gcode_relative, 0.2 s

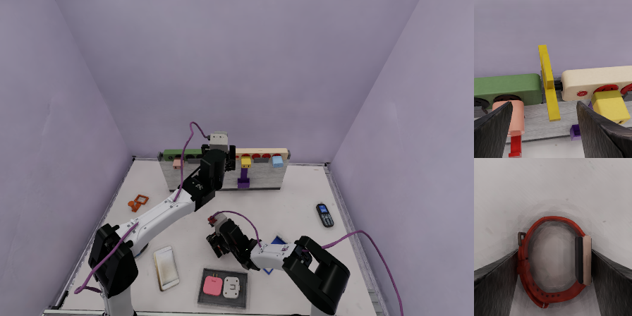R 295 27 24, 55 54 -63, 70 -71 0, 66. L 505 25 325, 99 -7 -12, -6 -100 4, 64. Camera -46 -24 880, 69 -1 -72, 1 -100 3

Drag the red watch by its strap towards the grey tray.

T1 G91 G1 X-0.4 Y0.0 Z-0.2 A0.0 B0.0 C0.0 S62.1
T2 G91 G1 X2.7 Y-0.3 Z-2.7
